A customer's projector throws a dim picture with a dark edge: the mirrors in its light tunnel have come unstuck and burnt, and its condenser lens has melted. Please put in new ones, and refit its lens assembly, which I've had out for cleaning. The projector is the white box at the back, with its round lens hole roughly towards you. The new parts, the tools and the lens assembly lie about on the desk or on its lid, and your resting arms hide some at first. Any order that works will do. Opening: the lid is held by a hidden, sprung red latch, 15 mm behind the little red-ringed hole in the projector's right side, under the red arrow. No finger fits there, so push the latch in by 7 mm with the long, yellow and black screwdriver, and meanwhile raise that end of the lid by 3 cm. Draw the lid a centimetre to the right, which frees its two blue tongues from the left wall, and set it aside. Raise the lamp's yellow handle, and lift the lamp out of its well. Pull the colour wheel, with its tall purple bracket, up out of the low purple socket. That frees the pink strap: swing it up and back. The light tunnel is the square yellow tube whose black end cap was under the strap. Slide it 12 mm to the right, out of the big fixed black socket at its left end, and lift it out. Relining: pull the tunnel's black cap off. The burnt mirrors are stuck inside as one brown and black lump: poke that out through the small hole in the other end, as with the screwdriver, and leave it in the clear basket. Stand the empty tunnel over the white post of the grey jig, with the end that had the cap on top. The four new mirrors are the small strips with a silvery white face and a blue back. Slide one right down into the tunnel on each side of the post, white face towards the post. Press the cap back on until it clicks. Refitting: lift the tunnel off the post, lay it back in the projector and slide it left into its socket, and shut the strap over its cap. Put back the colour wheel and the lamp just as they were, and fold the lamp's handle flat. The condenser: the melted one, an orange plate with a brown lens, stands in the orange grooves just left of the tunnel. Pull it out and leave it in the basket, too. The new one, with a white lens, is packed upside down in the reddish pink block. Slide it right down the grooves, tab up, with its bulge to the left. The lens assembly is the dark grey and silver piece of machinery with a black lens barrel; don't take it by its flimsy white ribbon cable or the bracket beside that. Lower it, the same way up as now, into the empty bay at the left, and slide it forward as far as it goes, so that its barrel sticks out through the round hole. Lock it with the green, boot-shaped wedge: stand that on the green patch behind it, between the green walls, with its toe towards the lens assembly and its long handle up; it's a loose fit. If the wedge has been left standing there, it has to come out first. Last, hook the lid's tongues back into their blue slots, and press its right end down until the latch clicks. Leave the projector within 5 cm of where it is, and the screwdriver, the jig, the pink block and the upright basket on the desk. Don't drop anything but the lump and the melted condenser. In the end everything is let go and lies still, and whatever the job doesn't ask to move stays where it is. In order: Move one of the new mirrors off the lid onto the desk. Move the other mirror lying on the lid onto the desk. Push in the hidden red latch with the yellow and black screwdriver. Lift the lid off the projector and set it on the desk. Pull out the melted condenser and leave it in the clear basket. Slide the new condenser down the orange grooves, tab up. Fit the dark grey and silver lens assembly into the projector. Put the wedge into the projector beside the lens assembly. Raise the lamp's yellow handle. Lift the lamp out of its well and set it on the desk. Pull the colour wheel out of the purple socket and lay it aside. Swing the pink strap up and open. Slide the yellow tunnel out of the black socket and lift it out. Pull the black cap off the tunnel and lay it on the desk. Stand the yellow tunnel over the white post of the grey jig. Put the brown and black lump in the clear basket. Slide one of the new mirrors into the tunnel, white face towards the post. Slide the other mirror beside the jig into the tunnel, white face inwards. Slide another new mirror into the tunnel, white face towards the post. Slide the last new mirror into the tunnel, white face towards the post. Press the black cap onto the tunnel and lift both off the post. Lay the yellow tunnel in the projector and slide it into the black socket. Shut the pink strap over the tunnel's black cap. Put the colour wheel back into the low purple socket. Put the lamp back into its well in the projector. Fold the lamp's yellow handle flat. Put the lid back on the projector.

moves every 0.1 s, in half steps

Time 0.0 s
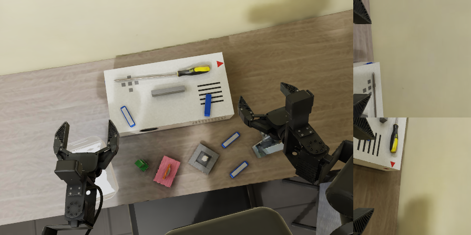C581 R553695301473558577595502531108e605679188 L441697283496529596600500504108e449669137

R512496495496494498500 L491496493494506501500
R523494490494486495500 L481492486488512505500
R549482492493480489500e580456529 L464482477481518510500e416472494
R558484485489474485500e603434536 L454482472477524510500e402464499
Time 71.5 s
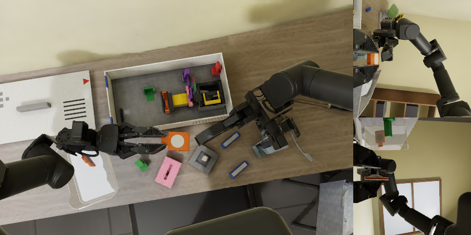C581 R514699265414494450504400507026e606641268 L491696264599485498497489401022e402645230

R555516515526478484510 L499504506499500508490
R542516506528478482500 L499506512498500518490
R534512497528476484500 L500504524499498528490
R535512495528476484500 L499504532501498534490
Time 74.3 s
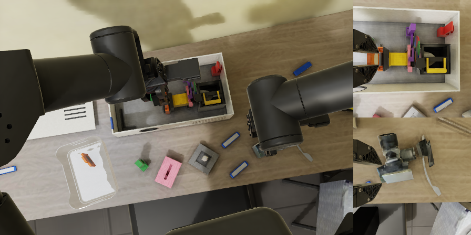C581 R565720262524596487514483402033e597604276 L490713298520598503516500401022e437588256

R521508494511486491500e465490511 L504500500
R524510498517484490500e453486514 L504500500
R526506496515484487500
R514504497509492493500 Le484518501
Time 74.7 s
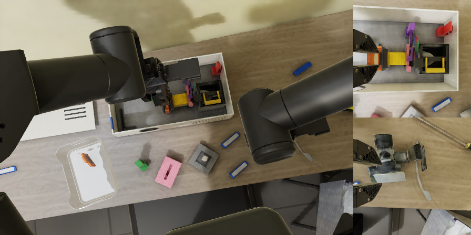C581 R568721262531595499523492403033e589603279 L491713298521598503516500401022e435590256

R512504497507494495500 Le480520500
R516506497509492493500e463488507 L504500498
R518506496509490491500e453486508
R520504500509488491500
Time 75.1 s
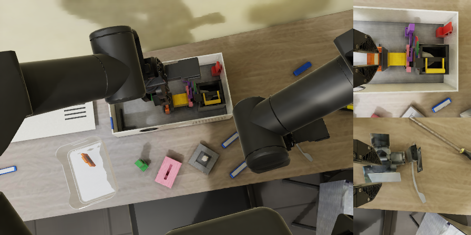C581 R570722261534594506527497404033e584602280 L491713298521598503516500401022e433592256

R516504499509490493500
R512504495507494495500 Le488516501
R508504497 Le488516501
R504502498 L504502496
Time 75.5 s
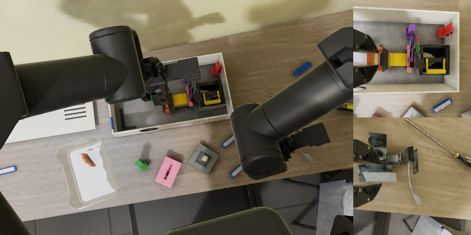C581 R572723261537592512531500405033e579603281 L491713298521598503516500401022e431594256

hold
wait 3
L500504502
L500508502
L500514502
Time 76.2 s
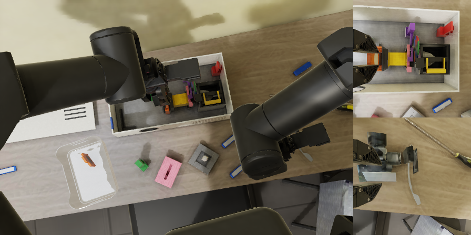C581 R572723261537592512531500405033e579603281 L491714298521598503516500401022e431595257

L500516502
L500516500
L502514502e492524503
L502516500e492528503
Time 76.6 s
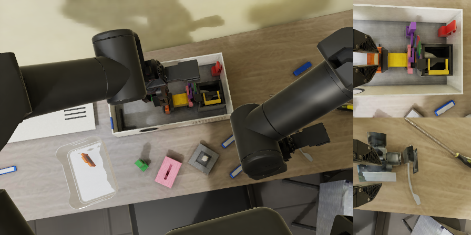C581 R572723261537592512531500405033e579603281 L490717299520598504516500401022e431598257

L504514498
L502514500
L500514502
L500516500
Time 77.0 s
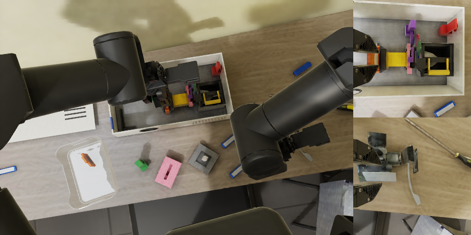C581 R572723261537592512531500405033e579603281 L491720298521598503516500401022e430601258

L500516500
L500516500
L500516500e494524501
L500516500e492526501
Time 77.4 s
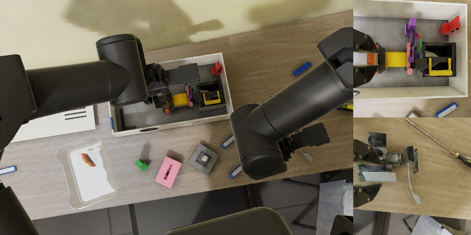C581 R572723261537592512531500405033e579603281 L491723299521598504516500401022e430604258

L500516498
L500516500
L500516500
L500516500
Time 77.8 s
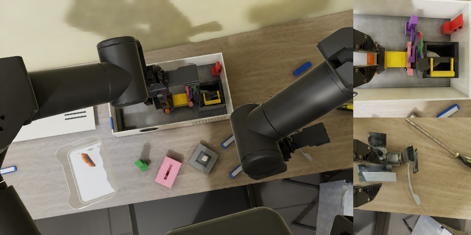C581 R572723261537592512531500405033e579603281 L491726298521598503516500401022e430607258

L500516500
L500516500
L500516500e496522500
L500516500e494524499
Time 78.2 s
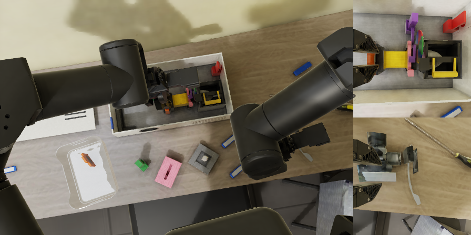C581 R572723261537592512531500405033e579603281 L491729299521598504516500401022e430610259

L500510498
hold
hold
hold
R504504500
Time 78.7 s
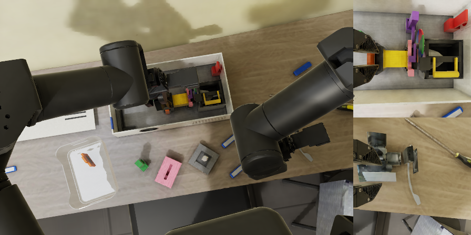C581 R573723261537592512532500405033e579603281 L491730298521598503516500401022e429611259

R508508503
R510508503
R512508503
R510508503
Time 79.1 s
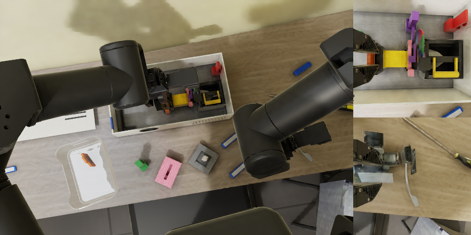C581 R574725262537592513532500405033e581604281 L491730298521598503516500401022e429611259

R508508501
R508510503e498496500
R508512501e498496500
R508510505
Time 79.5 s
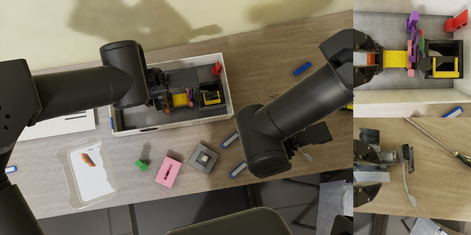C581 R576727263537592512532500405033e581604281 L491730298521598503516500401022e429611259

R504506502
R504508500
R504512500
R504514500
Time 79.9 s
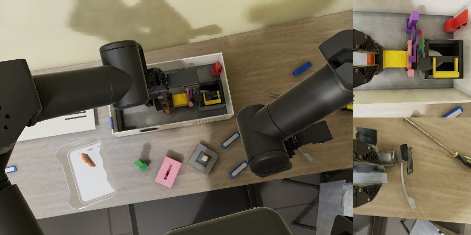C581 R577729263537592513532500405033e581606281 L491730298521598503516500401022e429611259

R502508498
R502508498
R504512500
R504510500
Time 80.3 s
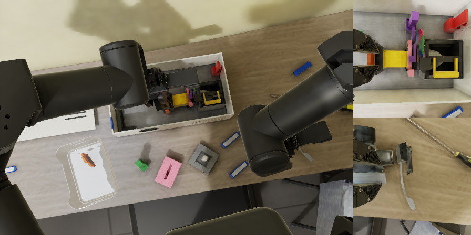C581 R578730264537592513532500405033e581607281 L491730298521598503516500401022e429611259

R504510498
R502512500
R502510498
R500500500
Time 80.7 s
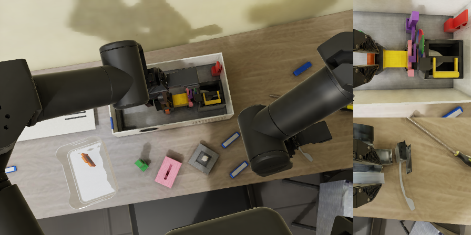C581 R578731264538592512532500405034e582608281 L491730298521598503516500401022e429611259

hold
R500498500
R498498500
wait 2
R500500500
R504502500
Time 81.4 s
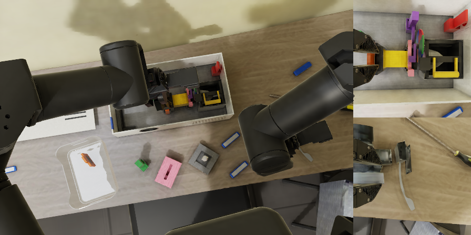C581 R578731264537592512532500405034e582608281 L491730298521598503516500401022e429611259

R506504501
R500500500
hold
R500498500
hold
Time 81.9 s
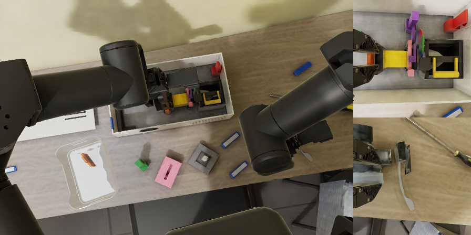C581 R579731264537592512532500405034e583607281 L491730298521598503516500401022e429611259

hold
hold
hold
R500500500500500500467 L500500500500500500514
R500500500500500500467 L500500500500500500512
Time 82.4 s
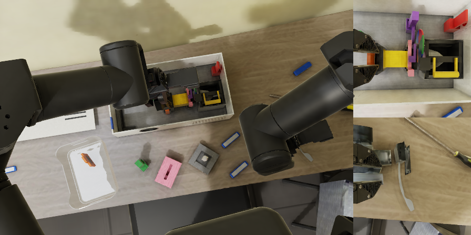C581 R579731264537592512531500405021e583607281 L491730298521598503516500401025e429611259

R500500498500500500477 L500500500500500500510
R500502500500500500484
R500502500500500500484
R500500500500500500484
R500500500
R498486500 L498488500
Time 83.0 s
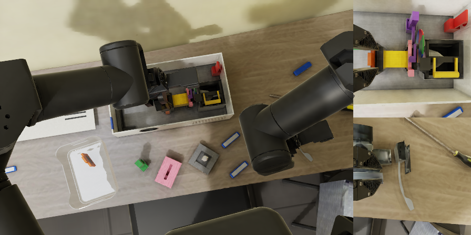C581 R579731264537592512531500405018e583606281 L491729298521598503516500401032e429611259

R498472500 L496478500
R498442502 L494462501
R499420506 L492452499
R497444510 L494452501
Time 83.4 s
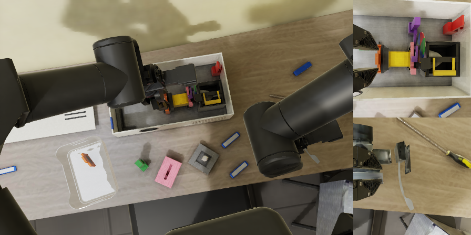C581 R579720263538592511531499405018e585599279 L489722298521598503516500401032e427606257

R495480512e497470494 L498462502
R500498504e490486499 L500472500
R502498502 L500478500
L500482500
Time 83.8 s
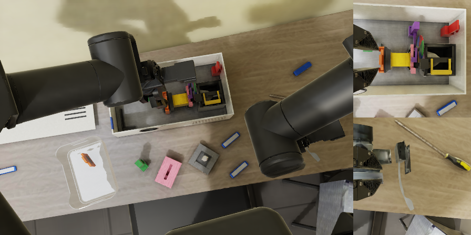C581 R579719264537592512531500405018e584596278 L489718298521598503516500401032e426603256

L500484498
L500484498
L500484500
L500486500
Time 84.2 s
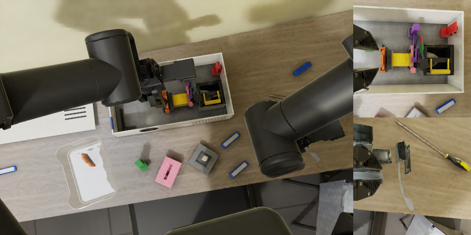C581 R579719264537592512531500405018e584595278 L488714298521598503516500401032e425601255

L502490498
L502496498
hold
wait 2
R492492503504508504490 L479498492500496498500
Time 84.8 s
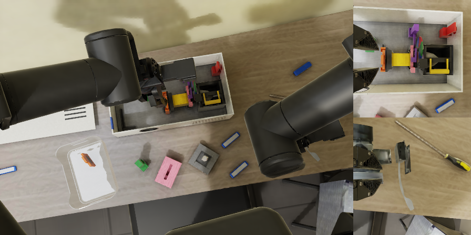C581 R578719264537592512530500405018e584595278 L488714298521598503517500401032e424600254

R481484506505516507490 L455498484501492494500
R471480513507522509490 L436498480503488492500
R466480517509524509490 L432498478505488492500
R468480519509524511490 L434498478505488494500
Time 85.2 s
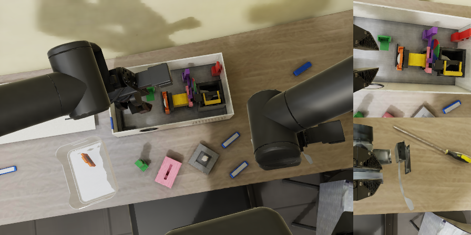C581 R574715265535593511517505402018e586592277 L477713294525597507523501403032e413600247

R468480517509522511490 L434498478505488494500
R468480517509524509490 L432498478505488492500
R466480517509524509490 L432498478503488492500
R468482519509524511490 L434498476503488492500
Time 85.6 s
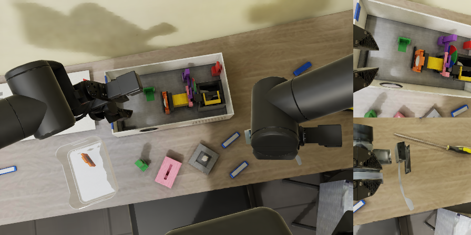C581 R568711267530595510498511401018e588587274 L462713290529595512533502405032e399602233

R468482517509524511490 L434498478505488492500
R468482517507524509490 L434498476503488492500
R468482517507526509490 L434498478503488492500
R468484519509526509490 L434498480505488492500
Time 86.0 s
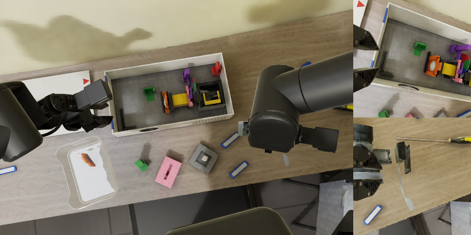C581 R561707269526596510480515403018e589584273 L448713285533593517540502408032e390605216

R470484519507524509490 L434498478505486492500
R470486517507524509490 L436498476505486492500
R468486517507526509490 L434496478505488492500
R470486517507526509490 L436496480503488492500
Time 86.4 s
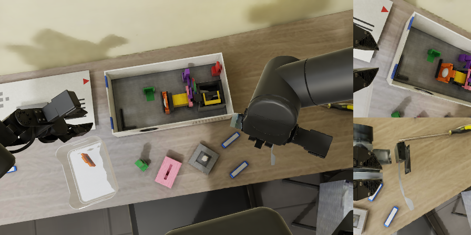C581 R555704271522597509462517409018e590581271 L434712280536591522548502412032e384612199

R466484521507530511490 L463496491503492494500
R460482522507536513490 L490498499
R456482524507538513490
R456482524507538513490
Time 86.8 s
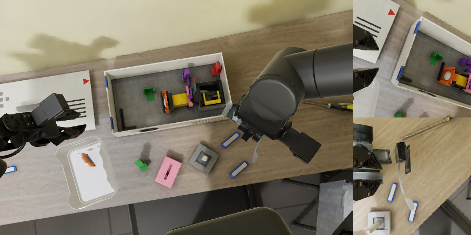C581 R548701274517598508442516420018e591579270 L431712279537590524550502414032e384615194

R458484524507538513490
R458486524507538513490e501488492
R458488524505538511490e499490494
R458488524505538511490
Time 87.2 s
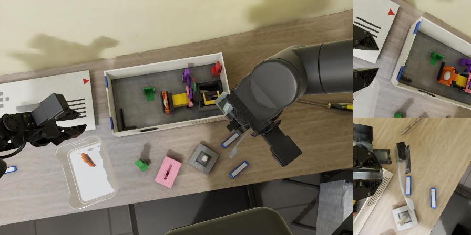C581 R539698278511599507419513442018e592577268 L431712279537590524550502414032e384615194

R456490524505538512490
R456490520503538512490
R456492518501538512490
R454494520501538512490
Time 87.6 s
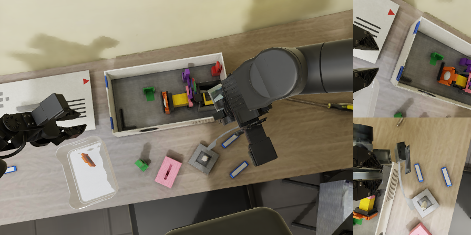C581 R530696281504600505406506467018e592578268 L431712279537590524550502414032e384615194

R456494522501538510490
R456494520501536510490
R473498514501520506490
R475498512501518506490
